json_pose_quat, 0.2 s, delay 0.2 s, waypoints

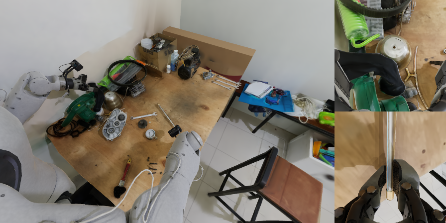R 525 -405 25, 39 9 -92, 86 -39 33, 9. L 460 234 222, 81 -15 -56, -17 -99 1, 121. Camera 190 -482 770, 50 34 -79, 56 -83 0
{"right": {"position": [0.525, -0.405, 0.025], "rotation": [0.074, 0.812, 0.547, 0.190], "gripper": 0.009}, "left": {"position": [0.460, 0.234, 0.222], "rotation": [0.045, 0.882, -0.071, 0.465], "gripper": 0.121}}

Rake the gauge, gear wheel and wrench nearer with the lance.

{"right": {"position": [0.521, -0.402, 0.024], "rotation": [0.054, 0.839, 0.512, 0.175], "gripper": 0.000}}
